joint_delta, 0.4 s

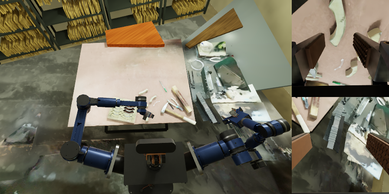R joints 89 -64 -147 89 140 -21, 244 -505 348, 59 -1 -81, 49 -80 36, 74. L joints -3 79 -84 105 -64 -65, 365 5 64, 28 -17 -94, 50 87 0, 43. Camera -123 43 1332, 46 -1 -89, -4 -100 0

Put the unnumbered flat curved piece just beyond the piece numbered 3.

L499496490501498494502
